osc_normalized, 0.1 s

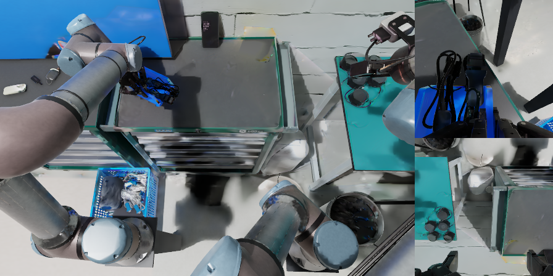R 376 -364 433, 48 -1 -88, 1 100 0, 88. L 519 281 127, -24 -44 -87, -88 47 0, 11. Camera -4 -5 954, 38 5 -92, 2 -100 -5

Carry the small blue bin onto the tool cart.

[0.000, 0.000, 0.000, 0.000, 0.000, 0.000, -1.00, 0.006, -0.170, -0.010, -0.001, -0.002, -0.074, 1.00]
